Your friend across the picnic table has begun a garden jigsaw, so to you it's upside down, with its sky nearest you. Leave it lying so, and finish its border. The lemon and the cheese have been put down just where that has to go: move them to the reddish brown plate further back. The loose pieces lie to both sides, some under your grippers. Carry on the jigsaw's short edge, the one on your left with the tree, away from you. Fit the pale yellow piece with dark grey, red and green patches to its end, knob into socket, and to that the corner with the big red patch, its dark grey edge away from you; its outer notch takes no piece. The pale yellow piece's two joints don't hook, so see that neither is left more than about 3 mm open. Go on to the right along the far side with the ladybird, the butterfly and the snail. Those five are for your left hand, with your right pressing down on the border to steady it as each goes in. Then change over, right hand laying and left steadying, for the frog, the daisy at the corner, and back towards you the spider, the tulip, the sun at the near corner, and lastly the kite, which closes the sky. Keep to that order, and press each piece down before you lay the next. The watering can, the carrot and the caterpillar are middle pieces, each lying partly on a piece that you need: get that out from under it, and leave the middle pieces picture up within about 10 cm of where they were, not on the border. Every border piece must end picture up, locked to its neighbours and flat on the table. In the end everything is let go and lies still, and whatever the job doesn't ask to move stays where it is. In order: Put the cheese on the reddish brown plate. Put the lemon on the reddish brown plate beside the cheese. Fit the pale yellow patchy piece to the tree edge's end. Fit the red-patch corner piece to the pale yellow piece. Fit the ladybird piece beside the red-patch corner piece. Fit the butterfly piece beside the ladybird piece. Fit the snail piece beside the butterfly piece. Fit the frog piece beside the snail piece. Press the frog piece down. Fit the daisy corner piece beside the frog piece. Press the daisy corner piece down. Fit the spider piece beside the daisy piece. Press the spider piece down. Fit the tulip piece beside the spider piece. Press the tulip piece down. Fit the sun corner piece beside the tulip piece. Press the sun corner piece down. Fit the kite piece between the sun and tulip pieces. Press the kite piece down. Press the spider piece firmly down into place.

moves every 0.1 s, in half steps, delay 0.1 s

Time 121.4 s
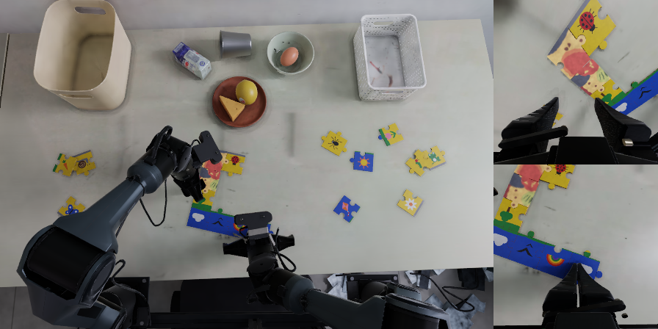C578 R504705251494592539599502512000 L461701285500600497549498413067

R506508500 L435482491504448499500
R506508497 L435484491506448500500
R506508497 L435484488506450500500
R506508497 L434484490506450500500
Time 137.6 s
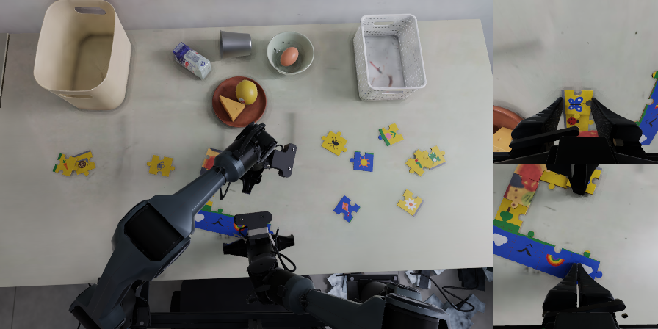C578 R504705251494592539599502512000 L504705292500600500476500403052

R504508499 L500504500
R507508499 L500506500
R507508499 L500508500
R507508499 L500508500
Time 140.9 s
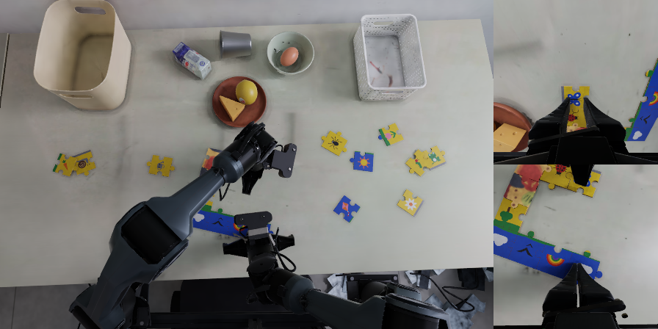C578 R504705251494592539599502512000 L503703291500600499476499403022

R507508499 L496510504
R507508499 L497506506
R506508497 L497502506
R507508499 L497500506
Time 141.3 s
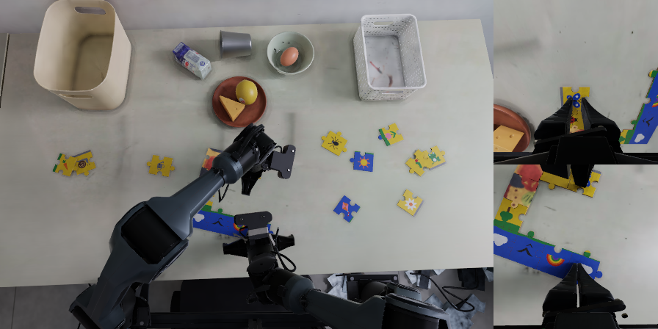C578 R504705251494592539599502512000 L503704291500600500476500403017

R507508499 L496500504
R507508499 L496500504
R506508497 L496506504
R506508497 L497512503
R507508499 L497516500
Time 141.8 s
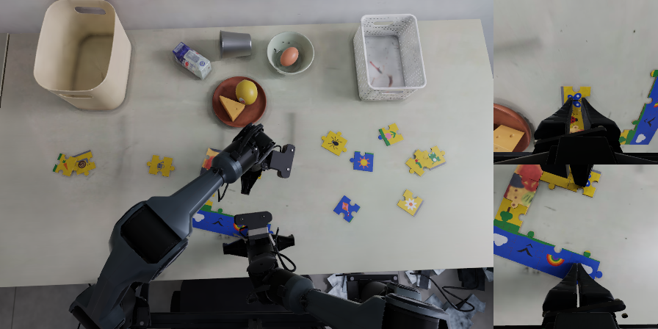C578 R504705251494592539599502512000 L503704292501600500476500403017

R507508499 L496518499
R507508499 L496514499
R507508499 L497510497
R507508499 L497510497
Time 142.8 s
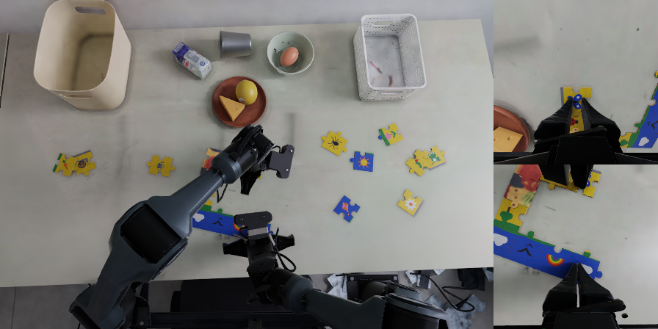C578 R504705251494592539599502512000 L503706292501600501476501403017

R507508499 L497508497
R506508497 L497508500
R506508497 L497508500
R507508499 L497508497
R507508499 L497508497
R506508497 L499508499
R506508497 L499508499
R507508499 L497508497
R507508499 L496482499
R507508499 L496458499
R506508497 L496458499
R506508497 L497458500
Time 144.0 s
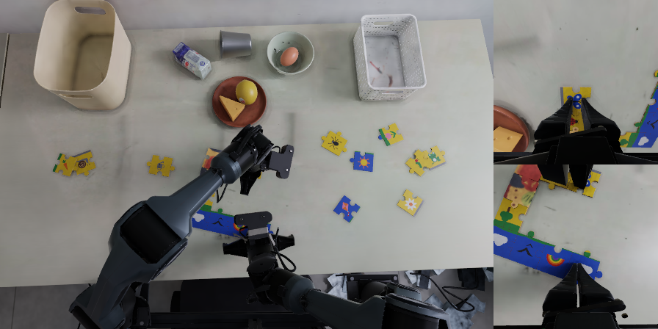C578 R504705251494592539599502512000 L502705292501600500476500403017

R507508499 L476456504501494499540
R507508499 L452454508503488497540
R507508499 L429460508503484497540
R506508497 L421468511504484496527
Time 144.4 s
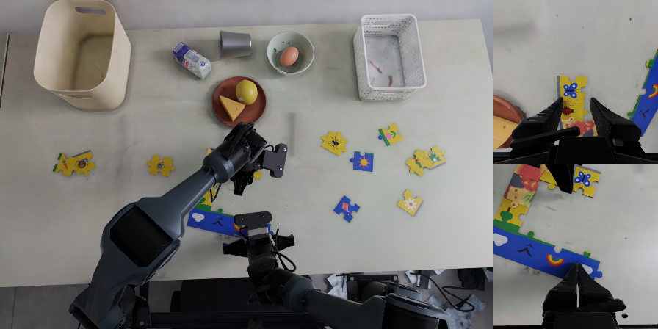C578 R504705251494592539599502512000 L496703291499600498480498402058

R506508497 L422474512504486496514
R507508499 L424476511506488494500
R507508499 L422476510504488493500
R507508499 L424476511504488493500
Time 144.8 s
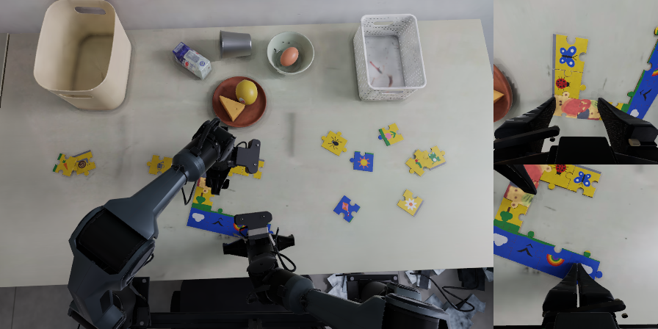C578 R504705251494592539599502512000 L481702291500600498488498401078

R506508497 L424476511504488496500
R506508497 L422478510504488496500
R507508499 L424478511504488496500
R507508499 L421478511504488496500
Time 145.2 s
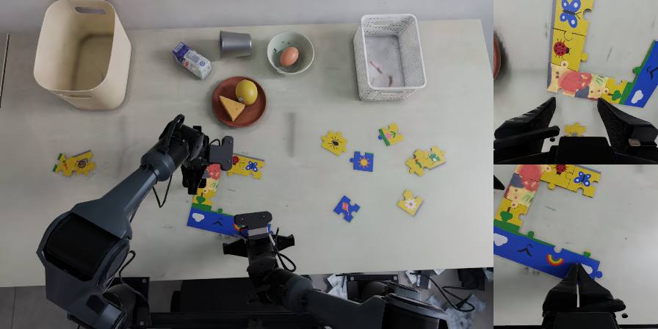C578 R504705251494592539599502512000 L467702292501600497496497400078

R507508499 L421478511504488496500
R507508499 L421478511506488497500
R506508497 L421480511506488497500
R506508497 L421480511506488497500
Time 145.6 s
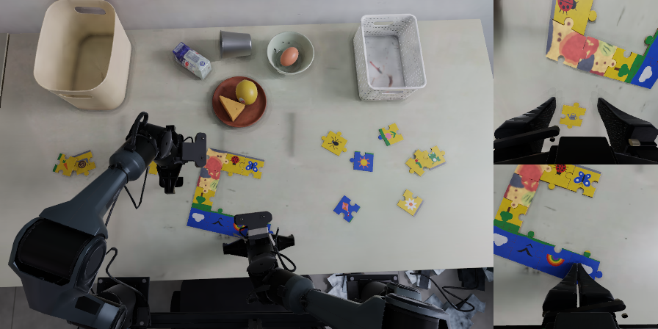C578 R504705251494592539599502512000 L453701292503600497504497400078

R506508497 L421480511506488497500
R507508499 L418480511506488497500
R507508499 L418480511506488497500
R507508499 L418480511506490497500
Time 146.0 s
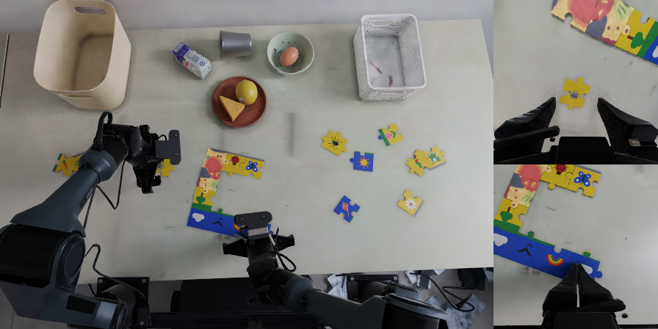C578 R504705251494592539599502512000 L439701292504600498511498401078

R506508497 L418480511506490497500
R507508499 L417480509506488497500
R507508499 L418480508506488497500
R506508497 L417480509504488499500
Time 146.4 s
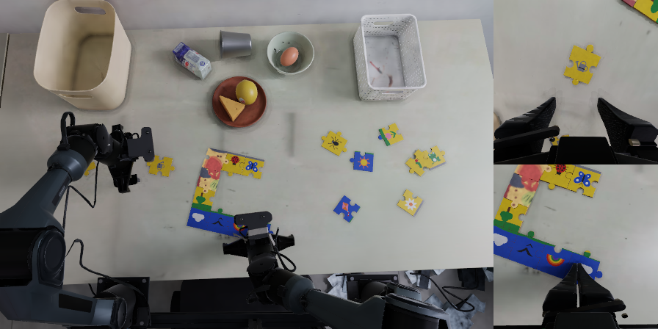C578 R504705251494592539599502512000 L424701293506600499518498402078

R506508497 L417480509504488499500
R507508499 L417480512504488499500
R507508499 L418482514504490499500
R507508499 L424484511501490499500
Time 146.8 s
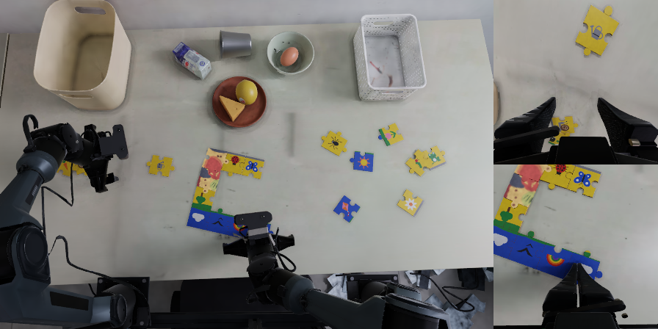C578 R504705251494592539599502512000 L410701294506600502526500403078

R506508497 L435484508501492499500
R506508497 L446484505501492499500
R507508499 L466484505
R507508499 L472488506500496497500
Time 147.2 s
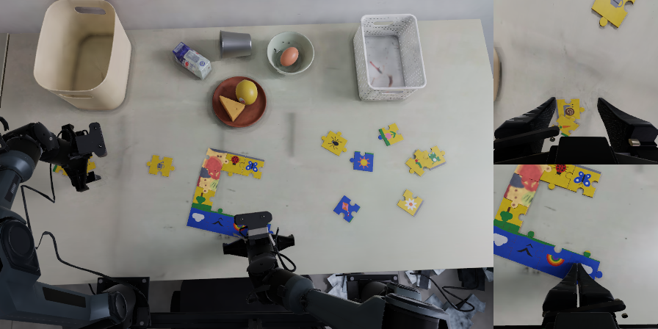C578 R504705251494592539599502512000 L399701294507600503531501405078

R507508499 L476488507500496497500
R506508497 L477490506501494499500
R506508497 L479488507
R507508499 L482488507501496499500
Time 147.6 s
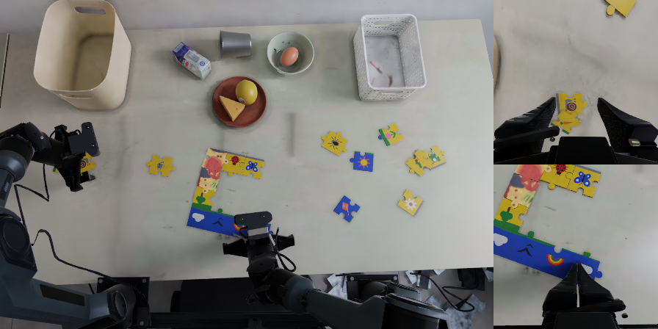C578 R504705251494592539599502512000 L395702294508600503533500406078

R507508499 L480488508501496499500
R507508499 L480488508
R507508499 L483486508501496501500
R506508497 L490486507
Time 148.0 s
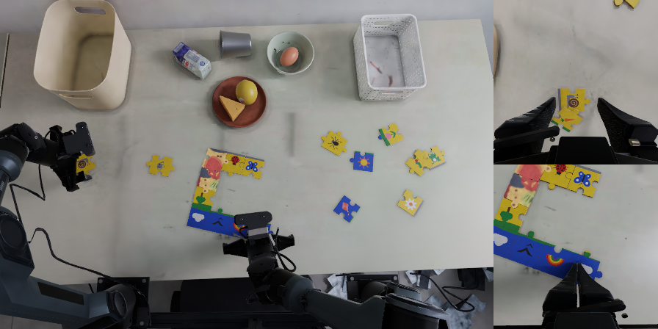C578 R504705251494592539599502512000 L392703294508600503536500407078

R506508497 L494484506
R507508499 L496484507
R507508499 L496484507
R506508497 L496484507
R506508497 L496484507
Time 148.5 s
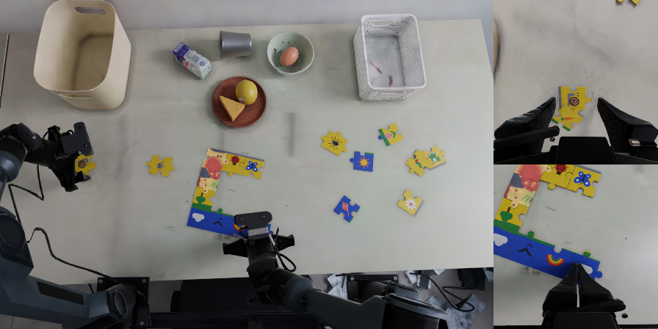C578 R504705251494592539599502512000 L392703294508600503536500407078

R507508499 L496486504
R507508499 L499490501
R506508497 L500492500
R506508497 L497494500
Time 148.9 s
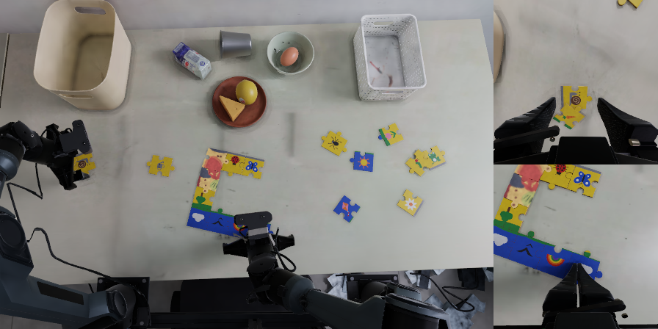C578 R504705251494592539599502512000 L391702295508600503537500407078

R507508499 L499494501
R507508499 L499496501
R506508497
R506508497
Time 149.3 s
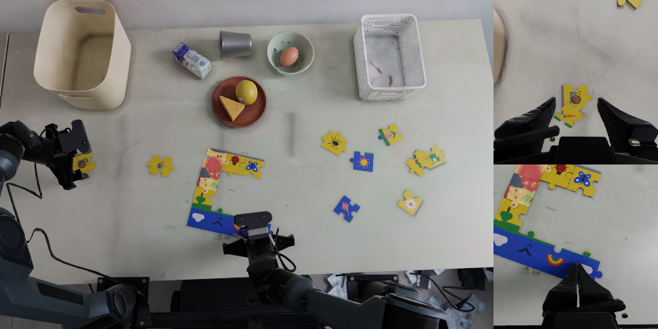C578 R504705251494592539599502512000 L391701295508600504537500407078

R507508499
R507508499
R507508499 L500510500
R506508497 L503520500
R506508497 L501526501
R507508499 L503534500
R507508499 L503534497
R506508497 L504532496497500497500
R506508497 L504528496
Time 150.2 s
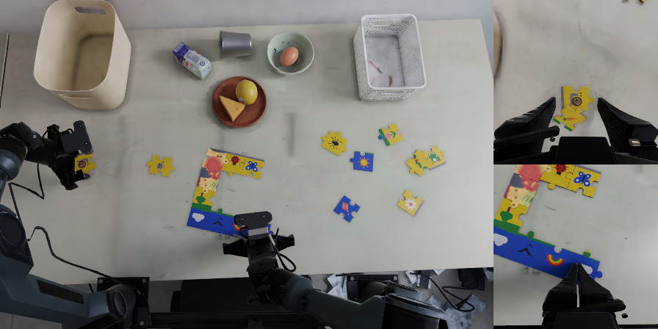C578 R504705251494592539599502512000 L391704295507600504537501407078

R507508499 L504524496
R507508499 L504520499
R507508499 L503516497
R507508499 L504516496
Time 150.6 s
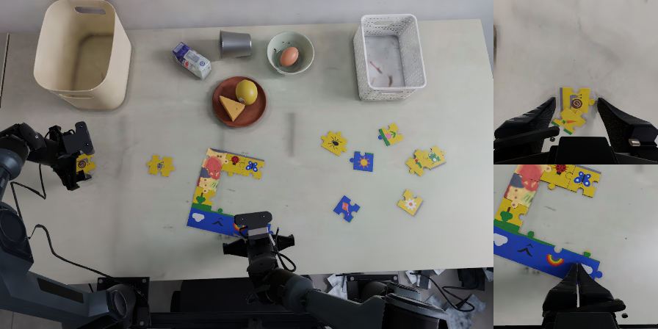C578 R504705251494592539599502512000 L391705295508600503537500407078

R506508497 L504514496
R506508497 L506514497499500499495
R507508499 L504512499499500499495
R507508499 L504506499500500497495
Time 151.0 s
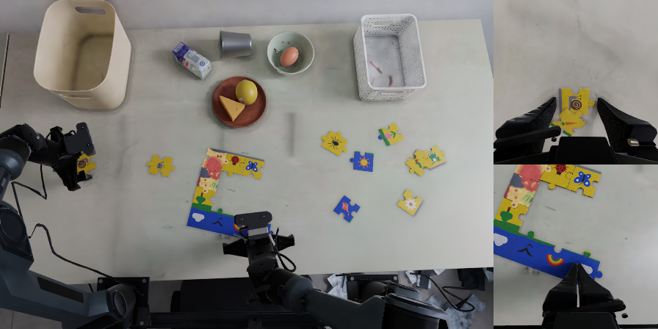C578 R504705251494592539599502512000 L391706295508600503537500407075

R507508499 L503506497500500497495
R506508497 L503506497499500499495
R506508497 L501504499500500500495
R507508499 L501504499500500500495
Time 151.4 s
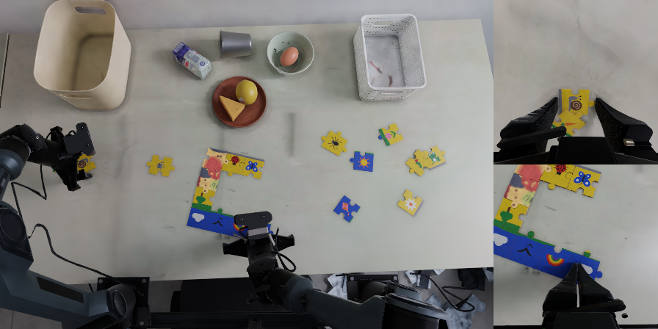C578 R504705251494592539599502512000 L391706295508600503537500407068

R507508499 L501504499500500500495
R506508497 L501504499500500500495
R506508497 L500504500500500500495
R507508499 L500504500500500500495
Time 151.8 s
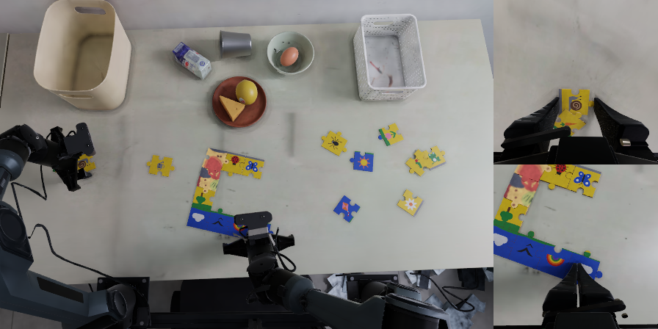C578 R504705251494592539599502512000 L391706295508600503537500407063

R507508499 L500504500500500500495
R507508499 L500504500500500500509
R506508497 L500504500
R506508497 L500504500
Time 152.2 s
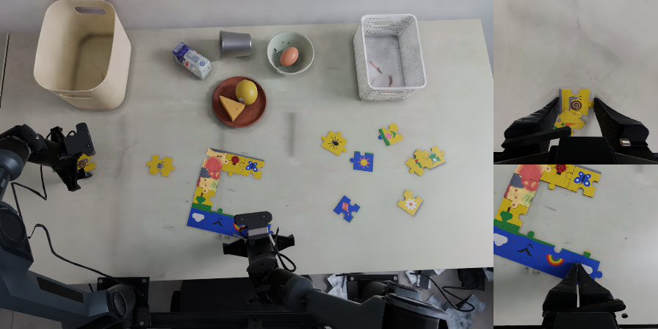C578 R504705251494592539599502512000 L391706295508600503537500407063

R507508499 L501486499
R507508499 L501468499
R507508499 L508458497
R506508497 L514448500
R506508497 L530452499
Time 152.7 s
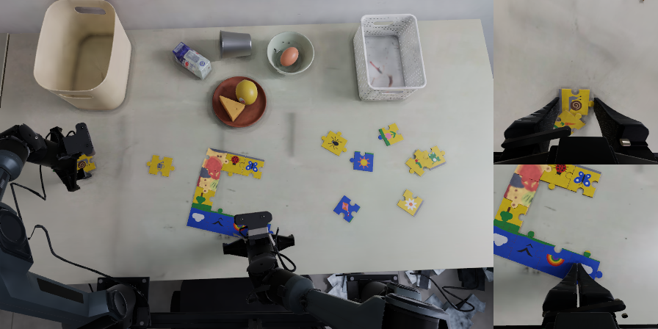C578 R504705251494592539599502512000 L392705294509600503537499407063

R507508499 L540460500
R507508499 L541470499
R506508497 L535476496
R506508497 L530480496
